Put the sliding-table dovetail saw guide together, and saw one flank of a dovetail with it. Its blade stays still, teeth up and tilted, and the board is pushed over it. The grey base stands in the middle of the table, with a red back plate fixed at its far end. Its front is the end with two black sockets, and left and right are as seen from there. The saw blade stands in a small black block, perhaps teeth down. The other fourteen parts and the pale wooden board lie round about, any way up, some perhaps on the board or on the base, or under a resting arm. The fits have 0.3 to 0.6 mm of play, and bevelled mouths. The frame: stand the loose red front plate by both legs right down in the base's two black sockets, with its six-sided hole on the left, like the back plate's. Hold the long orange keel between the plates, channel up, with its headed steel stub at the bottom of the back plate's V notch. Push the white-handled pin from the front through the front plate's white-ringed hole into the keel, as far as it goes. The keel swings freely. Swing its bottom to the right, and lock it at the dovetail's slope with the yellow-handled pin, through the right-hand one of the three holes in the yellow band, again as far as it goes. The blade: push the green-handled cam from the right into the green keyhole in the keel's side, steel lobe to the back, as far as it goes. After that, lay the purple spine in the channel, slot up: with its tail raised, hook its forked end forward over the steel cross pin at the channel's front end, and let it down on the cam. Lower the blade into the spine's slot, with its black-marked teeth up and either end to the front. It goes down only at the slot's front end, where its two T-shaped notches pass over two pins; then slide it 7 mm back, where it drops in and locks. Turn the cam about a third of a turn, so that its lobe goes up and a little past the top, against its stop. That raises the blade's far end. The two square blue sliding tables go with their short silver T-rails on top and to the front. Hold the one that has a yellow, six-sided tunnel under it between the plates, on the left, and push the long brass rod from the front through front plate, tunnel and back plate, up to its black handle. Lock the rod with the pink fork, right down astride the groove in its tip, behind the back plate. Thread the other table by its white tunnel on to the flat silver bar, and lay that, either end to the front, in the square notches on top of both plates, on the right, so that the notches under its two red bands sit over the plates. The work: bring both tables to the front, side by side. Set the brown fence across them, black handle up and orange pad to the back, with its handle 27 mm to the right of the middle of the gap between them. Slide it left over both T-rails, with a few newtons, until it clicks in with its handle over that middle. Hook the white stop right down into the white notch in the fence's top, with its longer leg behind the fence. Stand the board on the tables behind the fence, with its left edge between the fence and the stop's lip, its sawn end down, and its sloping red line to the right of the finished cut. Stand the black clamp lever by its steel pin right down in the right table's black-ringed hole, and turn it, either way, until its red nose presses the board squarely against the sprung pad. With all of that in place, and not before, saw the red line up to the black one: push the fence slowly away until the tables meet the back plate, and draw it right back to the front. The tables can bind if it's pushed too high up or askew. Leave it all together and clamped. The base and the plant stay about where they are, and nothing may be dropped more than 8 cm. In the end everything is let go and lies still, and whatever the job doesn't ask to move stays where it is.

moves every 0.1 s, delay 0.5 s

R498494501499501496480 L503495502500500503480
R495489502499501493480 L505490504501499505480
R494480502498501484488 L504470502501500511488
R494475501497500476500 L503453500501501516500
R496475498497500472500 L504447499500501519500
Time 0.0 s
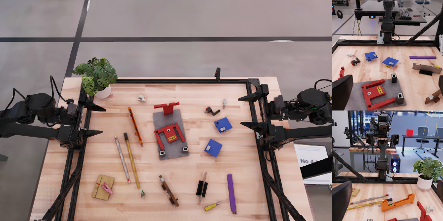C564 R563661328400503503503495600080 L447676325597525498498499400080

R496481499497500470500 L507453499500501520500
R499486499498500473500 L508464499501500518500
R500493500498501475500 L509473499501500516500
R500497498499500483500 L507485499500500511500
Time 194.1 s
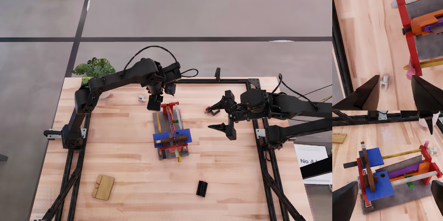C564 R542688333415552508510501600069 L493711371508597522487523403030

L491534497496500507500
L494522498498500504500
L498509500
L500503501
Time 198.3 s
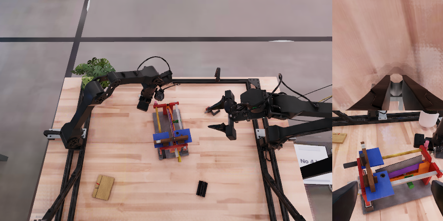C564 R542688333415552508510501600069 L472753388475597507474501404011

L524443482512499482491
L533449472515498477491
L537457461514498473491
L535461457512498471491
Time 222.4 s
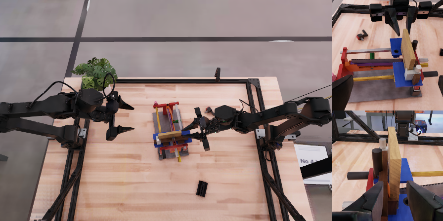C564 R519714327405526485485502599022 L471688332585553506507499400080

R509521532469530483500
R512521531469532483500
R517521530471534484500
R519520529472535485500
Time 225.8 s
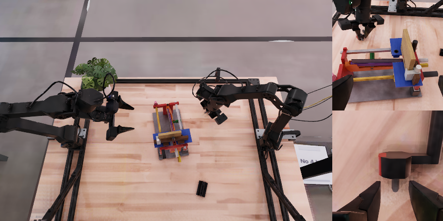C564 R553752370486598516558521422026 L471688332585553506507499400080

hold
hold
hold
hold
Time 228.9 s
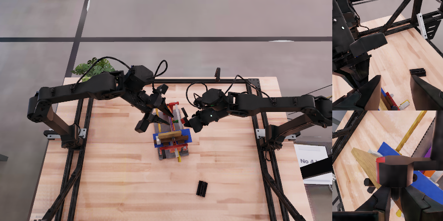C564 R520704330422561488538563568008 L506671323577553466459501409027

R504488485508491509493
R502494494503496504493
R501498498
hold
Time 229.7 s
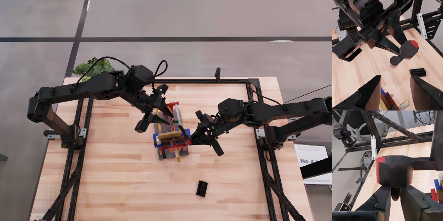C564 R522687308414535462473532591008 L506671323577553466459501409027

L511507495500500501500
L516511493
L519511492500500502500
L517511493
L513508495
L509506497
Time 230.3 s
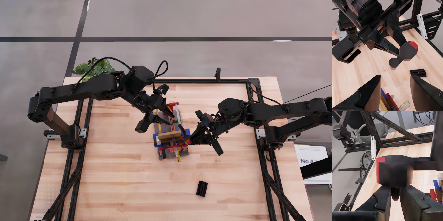C564 R522687309414534463473532591008 L507672322577553466459501409027

L506504498
L503501498
hold
L500499500500500499473
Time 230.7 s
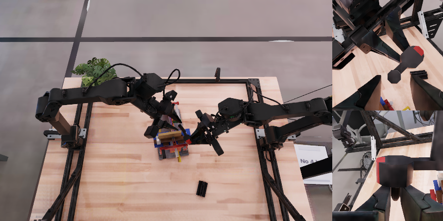C564 R522687309414534463473532591008 L514677319576555466459500409027

L500500499500500500473
L500501501500500500485
L500500500500500500489
L500500500500500500489
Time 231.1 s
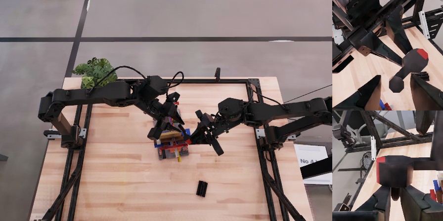C564 R522687309414534462473532591008 L516678319576555466459500409027

L500499499500500500489
hold
hold
hold
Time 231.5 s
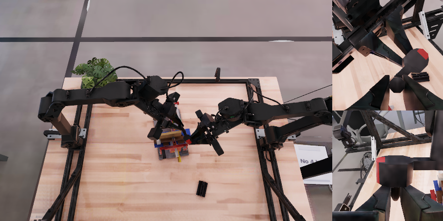C564 R522687309414534462473532591008 L516678319576555466459501409012

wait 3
R500500500500500500514
R501501500500500500512
R500500500500500500510
hold
R506497503
R512496505
R516494507
R517494507
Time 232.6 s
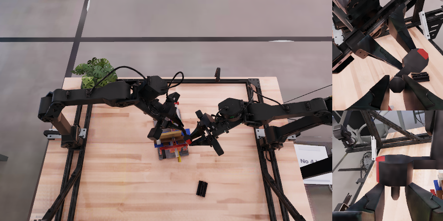C564 R522687308414534462473532591018 L516678318576555466459501409012

R514498512503504499526 L501492500
R509502516506507498526 L502484501
R514505529513514494516 L499479506499494505490
R522507541518520492500 L497480512498488511490
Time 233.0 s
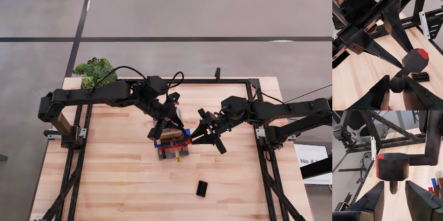C564 R525686310414534463474533591019 L516678319576555466459501409012

R527506542518520492500 L493507522498478519490
R527506537516516492500 L490535529499472525490
R520502524511510494500 L487551531501469525490
R513502515507506496500 L483551532503469523490
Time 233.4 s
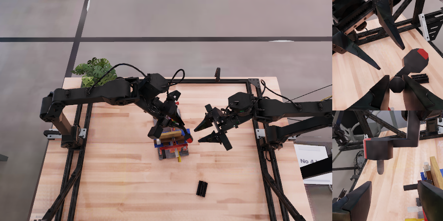C564 R530685315413538470480528594044 L516674319576556467460500408012

R505500507503503499500 L486550524504477516490
R501500502 L490551517504484511490
R500500500 L495544507502493505490
L497534502
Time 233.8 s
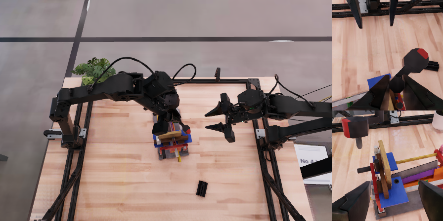C564 R540688330414551502505505600045 L513679328565575489491493401012

L499522499
L500515498
L501508498
L501506498
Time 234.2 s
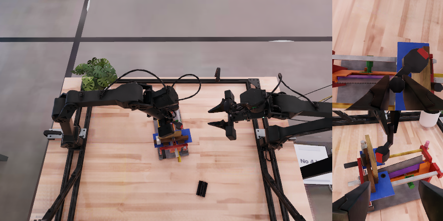C564 R542688333415553507509501600045 L508697336549587509520499402012

L500503499
hold
hold
hold
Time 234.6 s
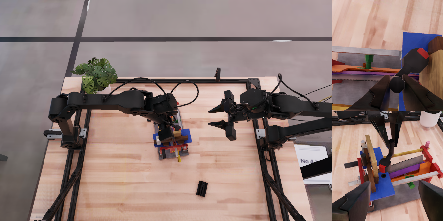C564 R542688333415553507509501600045 L507708337548587511523500403012

hold
L500503501
L499505500499500499490
L500508500
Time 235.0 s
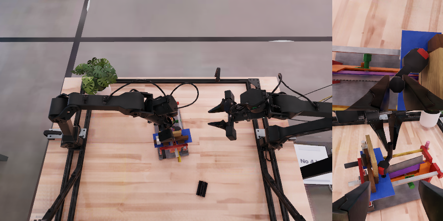C564 R542688333415553507509501600045 L507709336548587511522500403012

L500508500
L500508500
L500509501
L500509500
L500509500
L500508501
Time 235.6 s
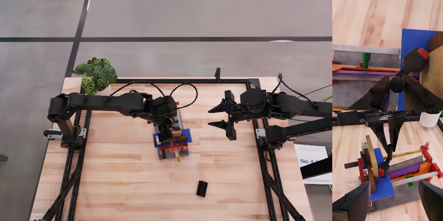C564 R542688333415553507509501600045 L507711336549587510522499403012

L500508500
L500505500
L500502500
hold
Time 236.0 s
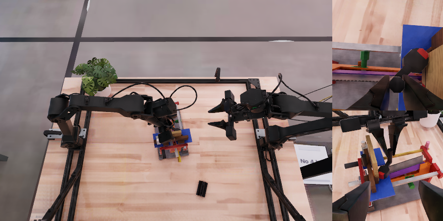C564 R542688333415553507509501600045 L507714336549587510522499403012

hold
L501500501500506500490
L503501503500512500490
L503501505501519500490
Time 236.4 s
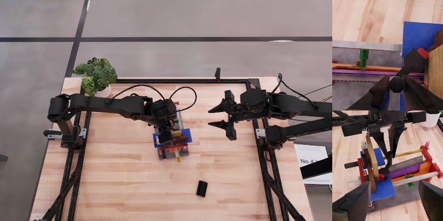C564 R542688333415553507509501600045 L507716336549586510522499403012

L504501504501523500490
L506500504501525500490
L506500505501525500490
L506500504502525500490
L506500503501524500490
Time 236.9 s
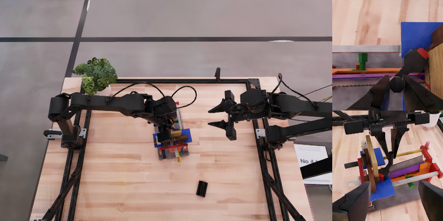C564 R542688333415553507509501600045 L508716337550586504512498401012

L506500502501523500490
L506500502501523500490
L505501501501517500490
L503501500500511500490
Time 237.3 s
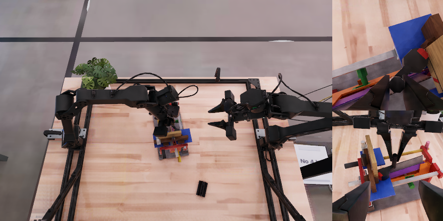C564 R542688333415553507509501600045 L510716339549586488478498402012

L501500500500505500490
hold
hold
hold
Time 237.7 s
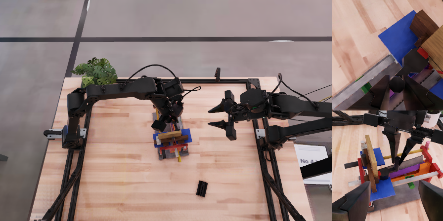C564 R542688333415553507509501600045 L512716339543587473448499414012

hold
R496501501498504497479 L500501500500500500514
R492503501495508494479 L499502499500500499512
R481507500490520488486 L499502499500500499510
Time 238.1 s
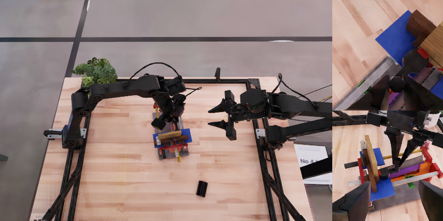C564 R542688333415553507509501600045 L513716340541586470442499418012

R472512500488530483500
R465517494493537485500 L498497501
R463521489499538489500 L497493503
R463528478506536497500 L494487504
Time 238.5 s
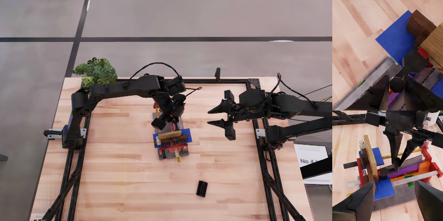C564 R541688333417555509512502599031 L513717339541586470442499418018

R464533472512533503500 L491481506
R470532467515524509500 L485475501501496498523
R477528468514517512500 L481470495502491496523
R485519476510509510500 L469463487502483491514
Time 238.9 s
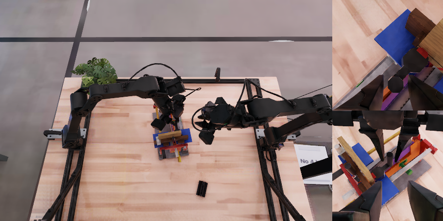C564 R530693331438571533552506585023 L512717339541586470442500418023

R492512485507505507500 L458458483502478487500
R496505494503502503500 L447460484498474483500
R498502497 L441466486495473480500
L443479491491474478500
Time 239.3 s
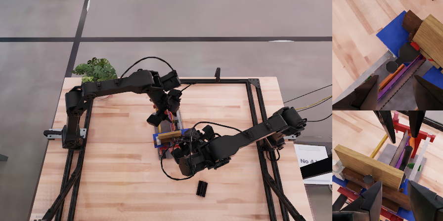C564 R517705320454560566581499558023 L508709341544586473445501416038

L448488494490477478500
L463497497491484484500
L477499498493490489500
L490500500497496495500
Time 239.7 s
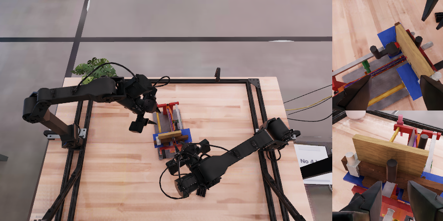C564 R513710314454550573585501553023 L490692334565575491475510404045

L496501500
hold
hold
hold
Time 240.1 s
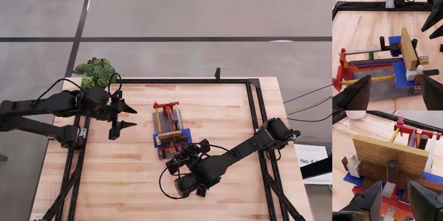C564 R513710314454550573585501552023 L472688332583555505505501400045

hold
hold
R498502505
R495506509
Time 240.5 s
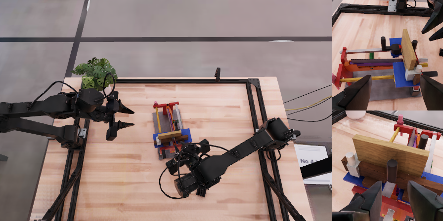C564 R513710314454550573585501552023 L471688332585553505507499400045

R492507513
R492507513
R493507512
R494506510
R496504507
R497502505
R499501502
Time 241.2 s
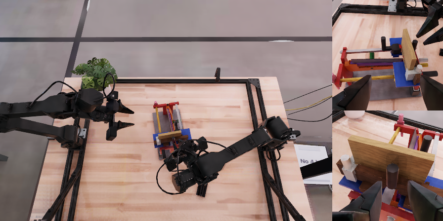C564 R511712318454550573585501552023 L471688332585553506507499400045

hold
R500499500500500500477
R500499500500500500477
R500499500500500500488
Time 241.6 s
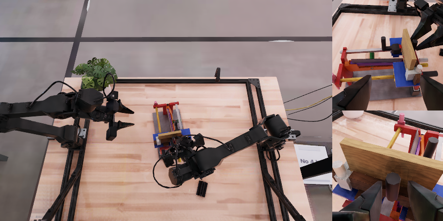C564 R509715322454550573585501552023 L471688332585553506507499400045

R500500500501500500488
R500500500500500500488
hold
hold
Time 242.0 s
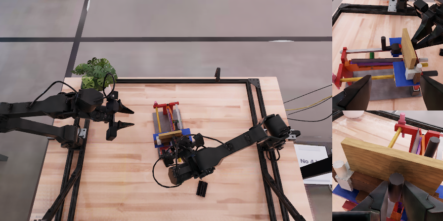C564 R509715322454551573585501553013 L471688332585553506507499400045

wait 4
R499500502
R499500504
R499499506
R499500508
R499500508
R499500507
R499500506
R499500507
R499500507
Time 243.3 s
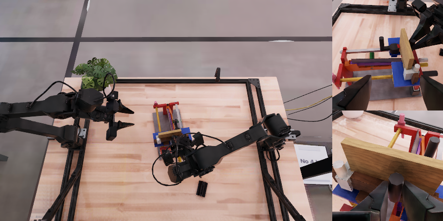C564 R509715323454551573585500553013 L471688332585553505507499400045

R499500507
R499500507
R499499508
R498500507
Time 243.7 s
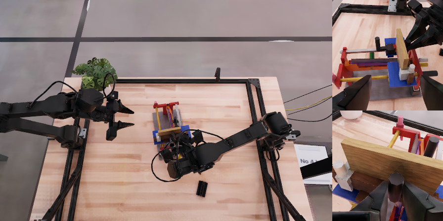C564 R508715326454551573585500553013 L471688332585553505507499400045

R499500508
R499500507
R499499507
R499500507
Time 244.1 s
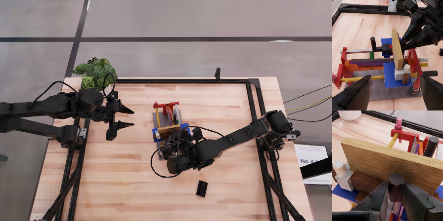C564 R508715329454551573585501553013 L471688332585553506507499400045

R499500507
R499500507
R499499508
R499500507
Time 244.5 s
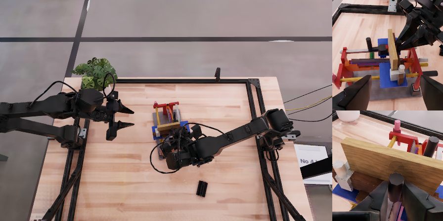C564 R507715331454551573585501553013 L471688332585553506507499400045

R499500508
R499500507
R499500508
R499500507
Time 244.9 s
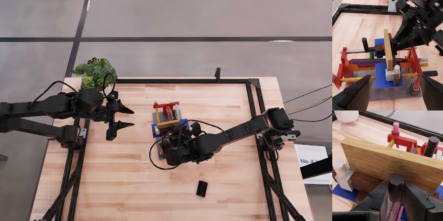C564 R507715334454551573585501553013 L471688332585553506507499400045

R499500507
R498500507
R499500508
R499500508
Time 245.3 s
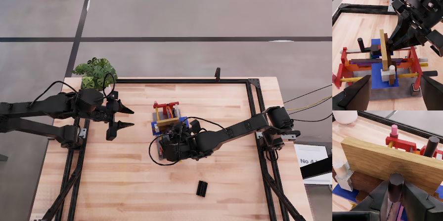C564 R507715337454551573585501553013 L471688332585553506507499400045

R499500507
R499500507501500501490
R499500507
R499500507
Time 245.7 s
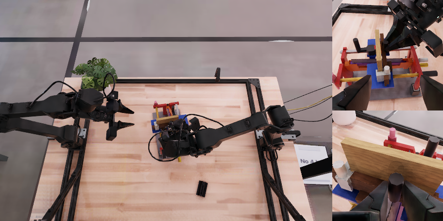C564 R506715339454551573585501553013 L471688332585553506507499400045

R499500507
R499500507
R499500507
R499500507
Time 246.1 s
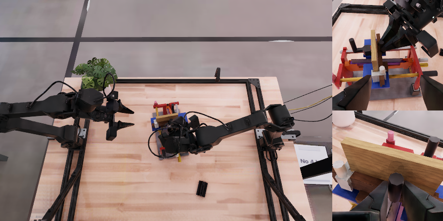C564 R506715342454551573585501553013 L471688332585553506507499400045

R499499508
R498499507
R499500507
R499500507
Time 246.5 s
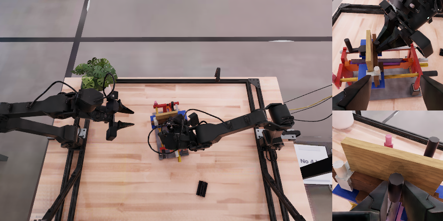C564 R505715345454550573585501553013 L471688332585553506507499400045

R499500507
R499499507
R499499508
R498499507
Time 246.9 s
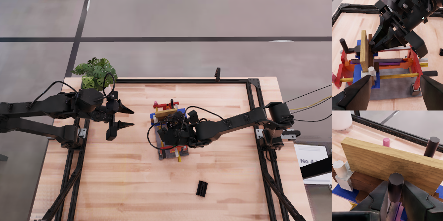C564 R505715347454550573585501553013 L471688332585553506507499400045

R499500507
R499500508
R498499508
R499499508
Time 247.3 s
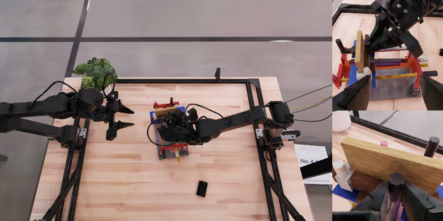C564 R504715350454550573585501553013 L471688332585553506507499400045

R499500507
R499500507
R499500506
R500501504
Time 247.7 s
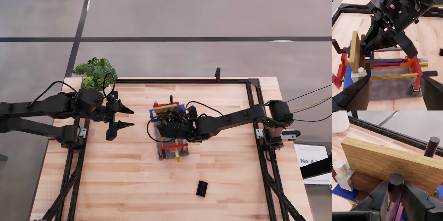C564 R504715352454550573585501553013 L471688332585553506507499400045

R500500502
hold
R499499502
R500499502
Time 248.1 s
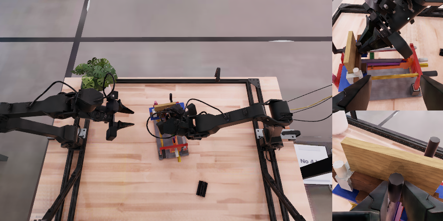C564 R504715355454551573585501553013 L471688332585553506507499400045

R500499502
hold
R502500493
R502500485
R503501480
R504500477
R504499477
R503500477
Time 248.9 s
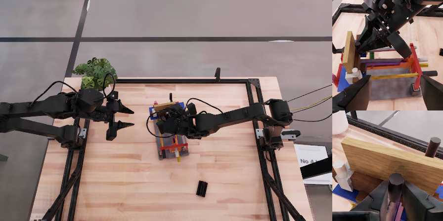C564 R503715355454551573585501553013 L471688332585553506507499400045

R503500477
R503500477
R504500477
R504500477
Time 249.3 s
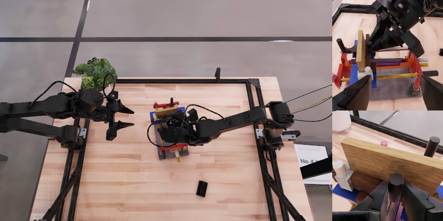C564 R505715348454550573585501553013 L471688332585553506507499400045

R503500477
R503500477
R504500477
R504499476
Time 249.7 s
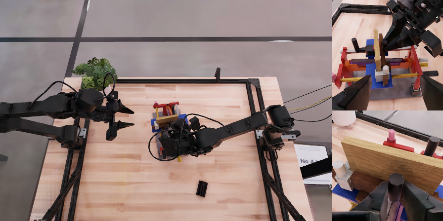C564 R506715338454550573585500553013 L471688332585553506507499400045

R503500479
R503501480499500499490
R502500487
R500499496
